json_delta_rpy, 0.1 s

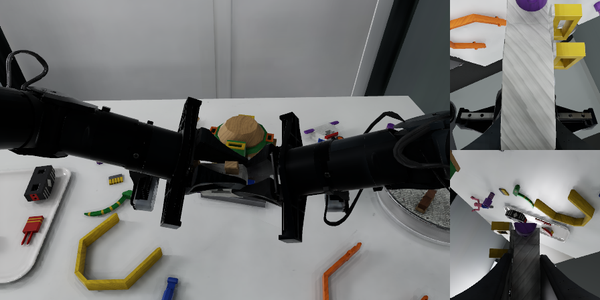R 290 -44 165, 31 79 -53, -92 10 -38, 20. L 279 -32 196, 6 -92 -40, 92 -11 38, 22. Camera -2 -21 470, 76 1 -65, 0 -100 -1

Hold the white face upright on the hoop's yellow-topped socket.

{"right": {"grip": 0.00}, "left": {"position": {"x": -2.0, "y": 6.3, "z": 4.8}, "rotation": {"roll": 0.2, "pitch": 0.1, "yaw": 0.0}, "grip": 0.36}}
